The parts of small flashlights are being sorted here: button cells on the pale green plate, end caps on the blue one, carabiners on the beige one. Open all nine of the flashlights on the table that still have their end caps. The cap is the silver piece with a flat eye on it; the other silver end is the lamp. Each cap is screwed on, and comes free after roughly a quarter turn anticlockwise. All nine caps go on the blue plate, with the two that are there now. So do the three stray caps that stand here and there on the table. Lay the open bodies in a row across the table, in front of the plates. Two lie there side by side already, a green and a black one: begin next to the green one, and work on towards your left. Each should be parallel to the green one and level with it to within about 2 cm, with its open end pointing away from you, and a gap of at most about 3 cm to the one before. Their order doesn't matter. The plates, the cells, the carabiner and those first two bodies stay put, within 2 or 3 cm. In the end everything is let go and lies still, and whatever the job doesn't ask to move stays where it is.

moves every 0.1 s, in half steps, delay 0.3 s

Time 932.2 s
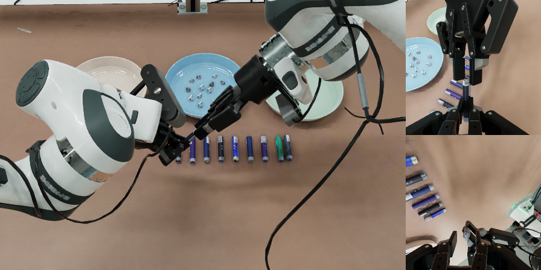C557 R501682368428560465495445417035e597575304 L494688365555580525543499410012e409564281

hold
hold
hold
hold
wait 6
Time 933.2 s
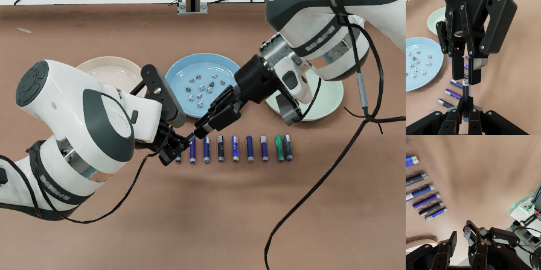C557 R501682369428560465494445417035e597575304 L494688365555580525543499410012e409564281

R500500498500498500465
R500500498500498500465
R500500498500498500467
R500500498500498500482
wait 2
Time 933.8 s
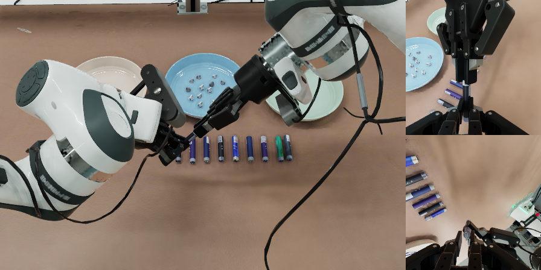C557 R501682368428560465494445417003e597575304 L494688365555580525543499410012e409564281

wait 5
R502500500531472515496
R502500500565446530496
R504498500589426543497
R504498500598416547497
R504498500604412550497
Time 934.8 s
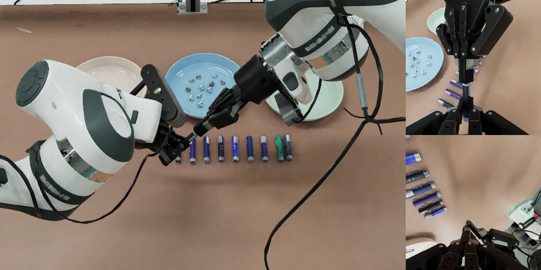C557 R500682368428560465506456410003e597575304 L494688365555580525543499410012e409564281

R504498500606410550497
R504498500606410550497
R504498502606412550497
R502498504606412550497
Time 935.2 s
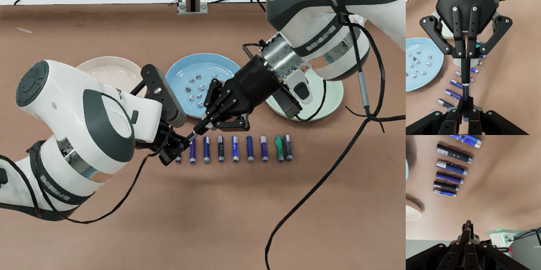C557 R501681368428560465546504411003e598575305 L494688365555580525543499410012e409564281

R502498504606412550497
R502498504608412550497
R502498504608412550497
R500498502577438533497
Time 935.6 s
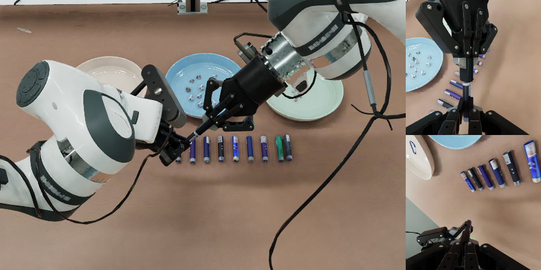C557 R501681368427559465569558456003e600575306 L495688365555580525543499410012e409564281

R500500502543464518497
R500500502522482507497
R500500502512490502497
R500500502508494502497
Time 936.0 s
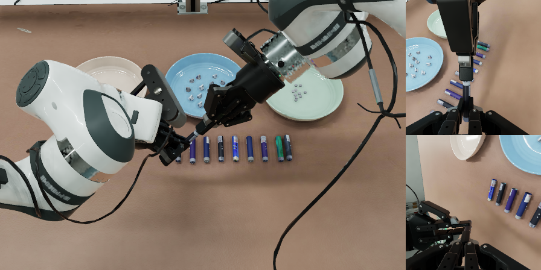C557 R502681369428559465557580518003e601575307 L494688365555580525543499410012e409564281

R500500502506496502497
R500500502506496500497
R506496504506496500497 L496502498
R510492506506496500497 L494504498
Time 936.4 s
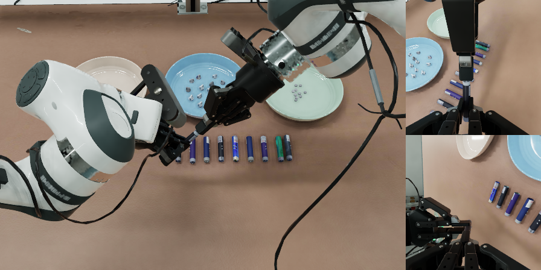C557 R502681369428560465556580521003e601575307 L494688365555580525543499410012e409564281

R518486509506496500497 L490506496
R526480511506496500497 L488508492
R536472513504496500497 L486512490
R544466514 L486514486
R547460516500502496497 L482510493492490498490
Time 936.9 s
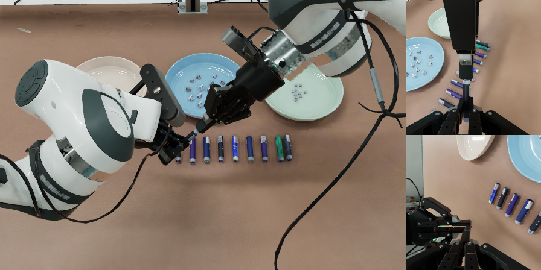C557 R502681370428560465556580522003e602575307 L493688366554580526544499410012e409564282

R547456518496508492497 L480508501484480497490
R539464519489520484497 L474504509476468497490
R533474519483528477497 L469502515470462499490
R525484523479536475497 L467502515466460503490
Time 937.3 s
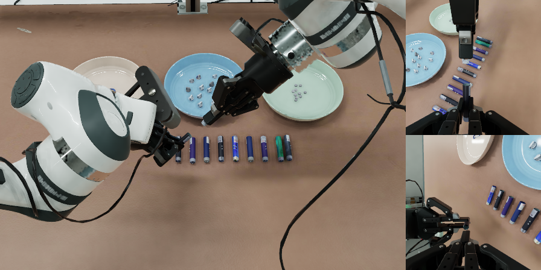C557 R506678374427560466556580521003e604574308 L491690366554580526546498411012e409564282

R519494529479540473497 L468500513466458505490
R515500533479542471497 L470500511468458507490
R513502534479544471497 L472500509468458509490
R509502538479544473497 L478500511470458511490
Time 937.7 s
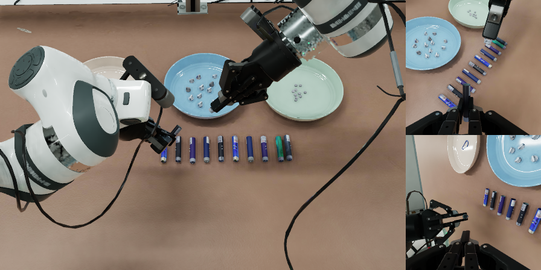C557 R509675378427562471564577504003e605572307 L486691370549584523562485423012e409564282

R509500542481546475497 L481500515472458513490
R506500546481546477497 L485504520473458515490
R506502550481546477497 L489512524473458517490
R506506554481548479497 L493522524475458521490
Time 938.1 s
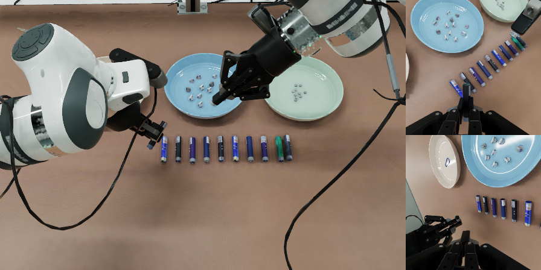C557 R509676384429567478570568479003e603572306 L480692372539590518579478442012e410564280

R504510558481548479497 L497530524477458523490
R502516564481548481497 L503536522479458525490
R500522568481548481497 L507540520481460527490
R497528574483550483497 L511540518483462529490
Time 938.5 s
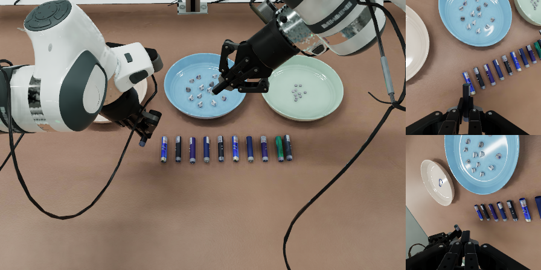C557 R510676391432572488567556452003e601573305 L474693374525596510593479469012e414566280

R497532576482550485497 L513540518485464531490
R495540578484550485497 L515546517489472526490
R495548582484550487497 L515554517493478522490
R495564576484550487497 L516560513498488514490
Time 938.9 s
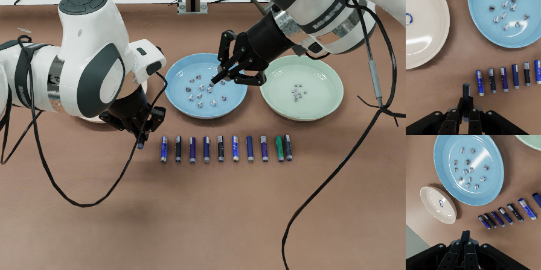C557 R509679400435576496556545430003e598576306 L472698375510600502599491492012e420573282

R496578570484550489497 L514562510500496508490
R498566554490536492497 L514546508
R499570542494530494497 L518536507
R501566532496526496497 L522526507
